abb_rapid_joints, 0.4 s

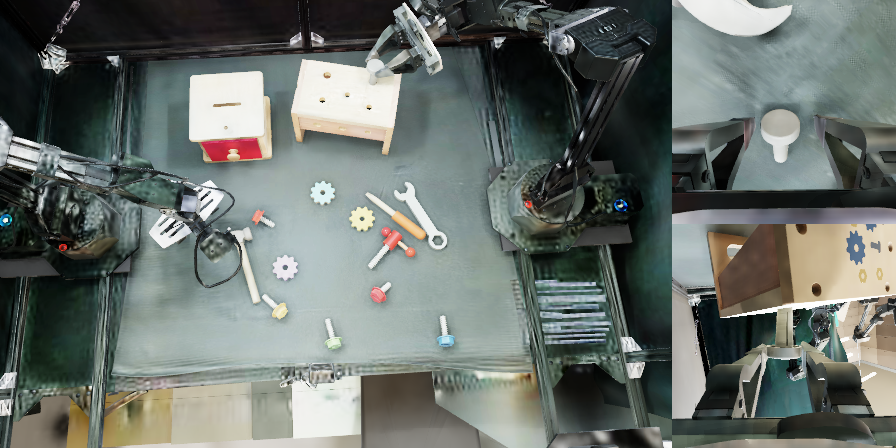R joints -69 15 24 79 81 -121, 259 -136 172, -37 90 -25, -93 -35 12, 31. L joints -5 -5 51 6 50 39, 6 251 21, 9 9 -99, -66 75 1, 51. Camera -308 -23 995, 29 -2 -96, -6 -100 0
T_ROB_R: MoveAbsJ [-69.0,15.4,23.8,79.2,81.1,-121.1], vmax, fine, tool0;
T_ROB_R: g_MoveTo 31.1;
T_ROB_L: MoveAbsJ [-4.7,-5.1,50.8,6.2,49.8,39.0], vmax, fine, tool0;
T_ROB_L: g_MoveTo 51.1;

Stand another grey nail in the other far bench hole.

T_ROB_R: MoveAbsJ [-66.9,11.6,27.7,77.3,74.3,-125.8], vmax, fine, tool0;
T_ROB_R: g_MoveTo 0.0;
T_ROB_L: MoveAbsJ [-4.4,-4.8,51.3,6.7,49.1,38.5], vmax, fine, tool0;
T_ROB_L: g_MoveTo 0.0;
